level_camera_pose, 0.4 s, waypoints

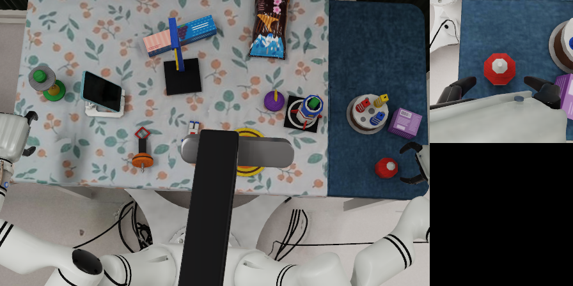R 499 1375 215, -51 86 4, 5 -2 100, 62, tips -3 61 131, -2 141 138, -12 91 82, -30 90 78, -49 95 76. L -448 1265 277, 30 93 22, 11 -26 96, 65, tips 16 55 135, 17 138 143, 22 87 83, 39 88 76, 57 95 71. Camera 1449, 0 98 20, 100 0 0
R625844304449586504505498600062t500500500i500500500m500500500r500500500l500500500 L388816319530593522511474596065t500500500i500500500m500500500r500500500l500500500

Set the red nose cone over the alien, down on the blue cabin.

R619856304450587503505499600069t500501500i500499500 L388816319530593522511474596068t500501500i500499500
